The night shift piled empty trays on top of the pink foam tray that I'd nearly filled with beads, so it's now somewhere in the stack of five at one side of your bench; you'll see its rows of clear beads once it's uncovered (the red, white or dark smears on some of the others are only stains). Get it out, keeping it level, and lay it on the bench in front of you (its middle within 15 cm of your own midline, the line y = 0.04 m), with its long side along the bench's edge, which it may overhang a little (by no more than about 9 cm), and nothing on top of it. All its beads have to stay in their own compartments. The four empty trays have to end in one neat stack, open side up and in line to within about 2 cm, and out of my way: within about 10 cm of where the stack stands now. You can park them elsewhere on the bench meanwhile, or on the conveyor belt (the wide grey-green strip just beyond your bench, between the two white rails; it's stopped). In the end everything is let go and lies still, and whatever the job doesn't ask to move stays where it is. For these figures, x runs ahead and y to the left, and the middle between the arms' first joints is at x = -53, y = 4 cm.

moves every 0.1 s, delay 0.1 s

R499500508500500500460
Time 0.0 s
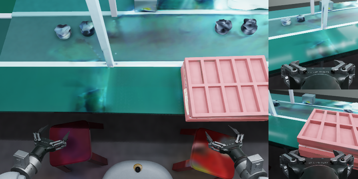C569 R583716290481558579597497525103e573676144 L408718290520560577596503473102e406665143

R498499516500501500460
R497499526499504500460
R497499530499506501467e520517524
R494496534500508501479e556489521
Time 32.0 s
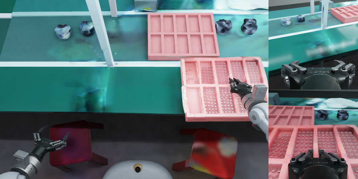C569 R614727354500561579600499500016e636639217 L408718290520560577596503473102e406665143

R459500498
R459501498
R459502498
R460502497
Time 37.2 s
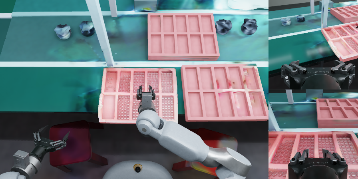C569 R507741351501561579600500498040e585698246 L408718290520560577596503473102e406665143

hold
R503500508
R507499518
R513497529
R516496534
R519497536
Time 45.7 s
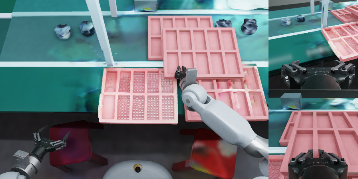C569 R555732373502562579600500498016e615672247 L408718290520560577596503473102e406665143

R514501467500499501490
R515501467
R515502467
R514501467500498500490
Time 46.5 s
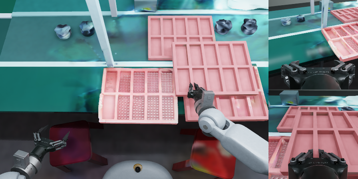C569 R568732348500561579600500500016e629659226 L408718290520560577596503473102e406665143

R515501467
R515501467
R515503466
R515504465
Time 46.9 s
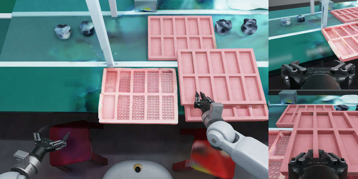C569 R574732336500561580600500500016e634650217 L408718290520560577596503473102e406665143

R513505467
R513506469
R510507475
R508508480
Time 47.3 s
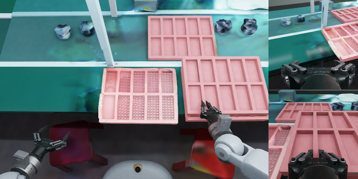C569 R580732325500561579600500500016e636639212 L408718290520560577596503473102e406665143

R503508488
R501510492
R500509496
R500508497
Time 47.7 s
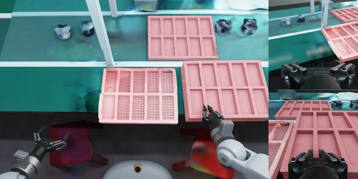C569 R581735321500561579600500500016e636636211 L408718290520560577596503473102e406665143

R499505498499499500526
R499504498499499500526
R499503499500500500522
R500502499500500500506
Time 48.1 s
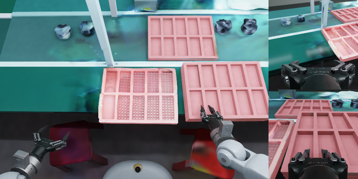C569 R581736320499561579600500501037e636636211 L408718290520560577596503473102e406665143

R499497498
R500491498
R499481499
R499475501
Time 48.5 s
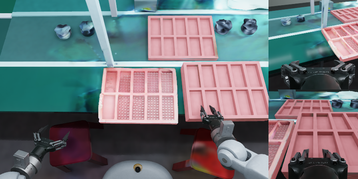C569 R581734320499562579600500501040e637635210 L408718290520560577596503473102e406665143

R499482501
R500493501
hold
hold
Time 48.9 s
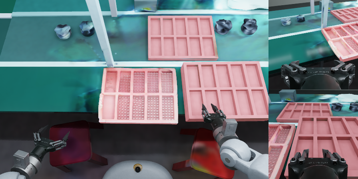C569 R581728320499561579600500501040e637631209 L408718290520560577596503473102e406665143

hold
R495500508
R491500517
R486499527
R485499532
R483498534
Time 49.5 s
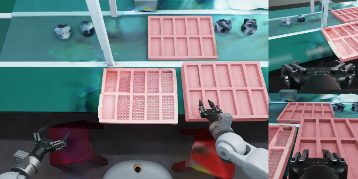C569 R578729327499562578600500501040e636639212 L408718290520560577596503473102e406665143

R483498534
R483499534
R484499534
R484498534
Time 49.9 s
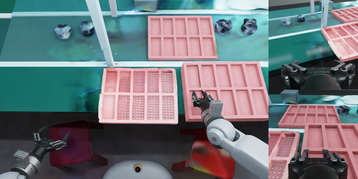C569 R571729340499562578600500501040e632652220 L408718290520560577596503473102e406665143

R484498534e483535519
R483499534e481535520
R484500533
R485500533
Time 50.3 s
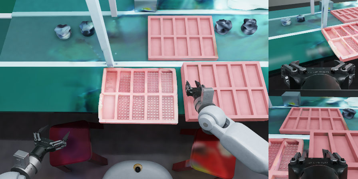C569 R564729353499562579600500501040e626665228 L408718290520560577596503473102e406665143

R485498534
R484500533500502500500
R483501532
R482502532
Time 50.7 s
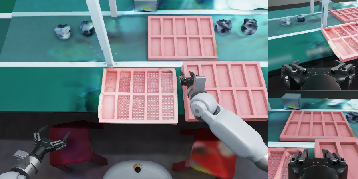C569 R558728366500562579600500500040e618673238 L408718290520560577596503473102e406665143

R484501532
R484501532
R483501532
R483502532
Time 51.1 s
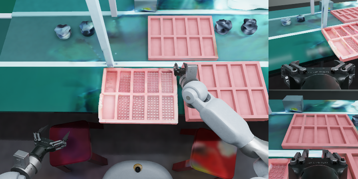C569 R552728379500562579600500499040e610677249 L408718290520560577596503473102e406665143

R483503532e479498530
R483503532e479495530
R484503532
R483505532
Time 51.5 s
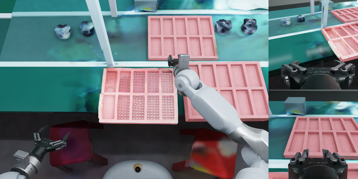C569 R546728391500562579600500499040e601677260 L408718290520560577596503473102e406665143

R483508531500501500500
R484511531
R484513530e472494525
R492509518e485492517
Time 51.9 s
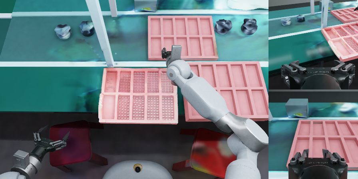C569 R539731404500561579600501499040e591677270 L408718290520560577596503473102e406665143

R495510514
R494513515
R491515514
R495509509
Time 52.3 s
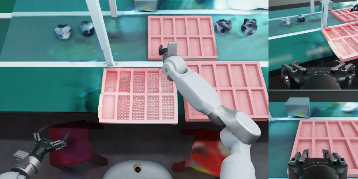C569 R536735410501561579600501499040e585675275 L408718290520560577596503473102e406665143

R498510505
R498511504
R497512502
R498510501
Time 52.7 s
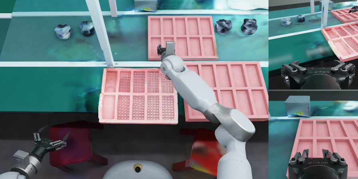C569 R535739413501561579600500498040e581675277 L408718290520560577596503473102e406665143

R498509501
R497508501
R497508501
R497508501
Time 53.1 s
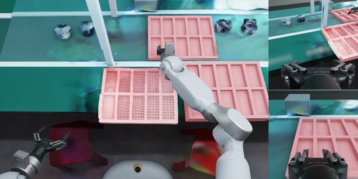C569 R535741414501561579600500498040e579675278 L408718290520560577596503473102e406665143

R498507501
R498505500e499496503
R499503499e500496503
hold
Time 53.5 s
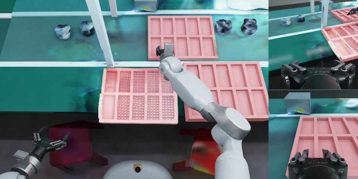C569 R534743414501562579600501499040e578675278 L408718290520560577596503473102e406665143

hold
hold
hold
R500508500
R501517501
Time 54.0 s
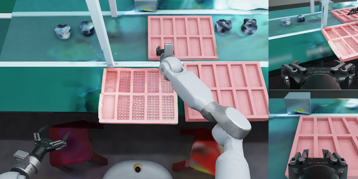C569 R534744414501561579600500499040e578675278 L408718290520560577596503473102e406665143

R501525500
R501528498
R501518498499501500461
R501508498499501500461
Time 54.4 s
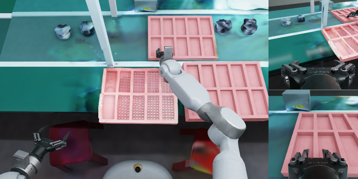C569 R535751414501561579600500498034e575676279 L408718290520560577596503473102e406665143

R499501500500500500472
R499501500500500500486
R499501500500500500486
R499501500500500500486
R499491500
R500482499
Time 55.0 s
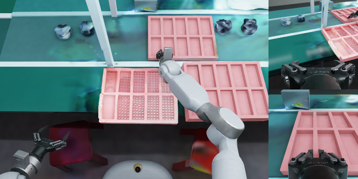C569 R535752414502562579600500498016e575676279 L408718290520560577596503473102e406665143

R501467498
R504458497
R504455493
R505458488
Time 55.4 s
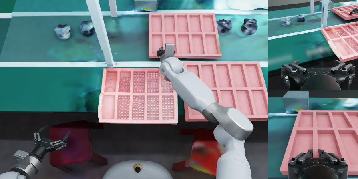C569 R536741412502562578600500498016e581674277 L408718290520560577596503473102e406665143

R503474492
R500489498
hold
hold
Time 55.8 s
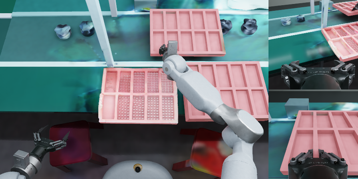C569 R537733410501562579600500498016e587673276 L408718290520560577596503473102e406665143

hold
R502492498
R503485496
R508482488
R511484479
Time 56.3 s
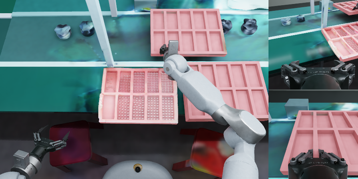C569 R538730408502562579600500498016e589673274 L408718290520560577596503473102e406665143

R515491471
R514495469
R514496469
R514495469e528493479
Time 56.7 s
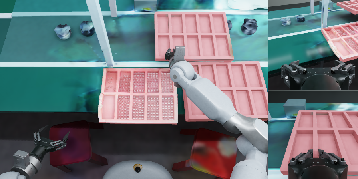C569 R544727397502562579600500498016e599672267 L408718290520560577596503473102e406665143

R514496469e528492479
R515498469
R514500467
R515501467
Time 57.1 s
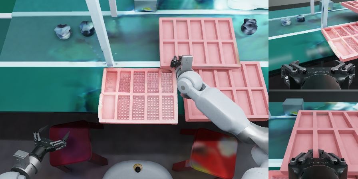C569 R550725385502562579600500498016e609670258 L408718290520560577596503473102e406665143

R515499468500499500490
R515499469
R515499469
R515499469
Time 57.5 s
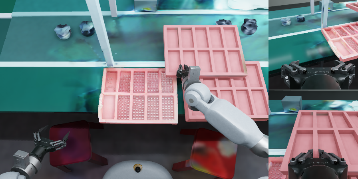C569 R556726372501562579600500499016e618667248 L408718290520560577596503473102e406665143

R516499469500499500490
R516499469
R515499469
R514500468e515488470
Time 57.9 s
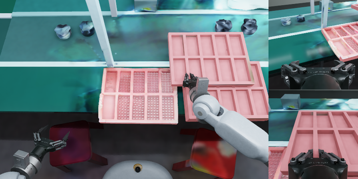C569 R562726359501562579600500499016e625662237 L408718290520560577596503473102e406665143

R514500468e514486469
R515500468500499500490
R516499469
R516499469
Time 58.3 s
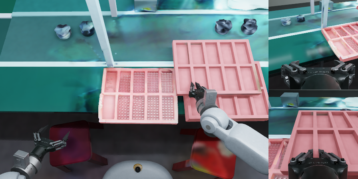C569 R568726347500562579600500500016e631655226 L408718290520560577596503473102e406665143

R515501468
R515502467
R515502467
R515502467
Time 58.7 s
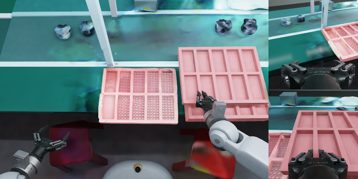C569 R574725335500561579600500500016e635644217 L408718290520560577596503473102e406665143

R514503469
R514504470499499500490
R510505477
R509506482
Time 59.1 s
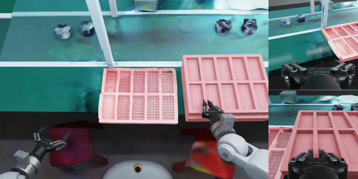C569 R580726324499561579600500500016e637633211 L408718290520560577596503473102e406665143

R504507490
R503508494
R501507498
R500507499
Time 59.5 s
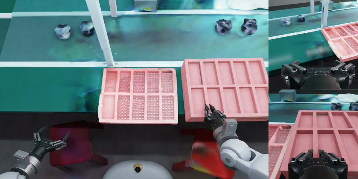C569 R581728320499562579600500501016e637630209 L408718290520560577596503473102e406665143

R499504499500500500526
R500502499500500500526
R500501500500500500522
R500501499500500500506
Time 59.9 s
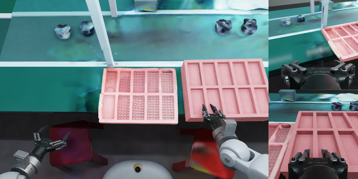C569 R581729320499562579600500501037e637631210 L408718290520560577596503473102e406665143

R500494499
R500488499
R500477497500500500540
R500470495501500500540
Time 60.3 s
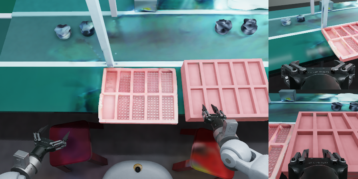C569 R581727319499562578600500501045e637628209 L408718290520560577596503473102e406665143

R499469490501499500540
R499472486501499500533
R499474484500500500521
R499476482500500500511e494461493
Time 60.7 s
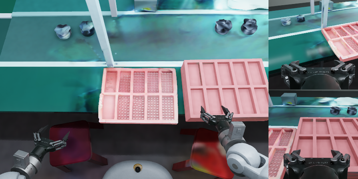C569 R582716314499562579600500501095e636617204 L408718290520560577596503473102e406665143

R498485490e495474498
R498496495
hold
hold
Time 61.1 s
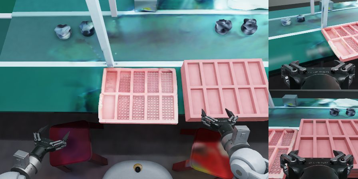C569 R581711311499562579600500501102e635609203 L408718290520560577596503473102e406665143

hold
hold
hold
hold
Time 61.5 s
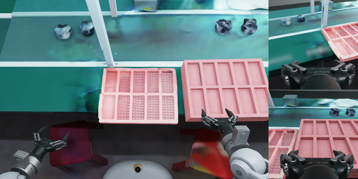C569 R581711311499562579600500501102e635608203 L408718290520560577596503473102e406665143

hold
hold
hold
hold
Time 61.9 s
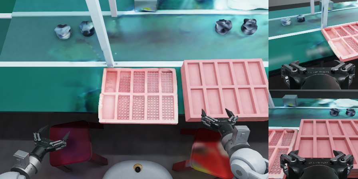C569 R581711311499561579600500501102e635608203 L408718290520560577596503473102e406665143

hold
hold
hold
hold
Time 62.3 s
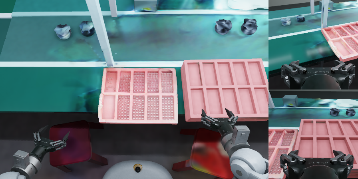C569 R581711311499561579600500501102e635608203 L408718290520560577596503473102e406665143

done
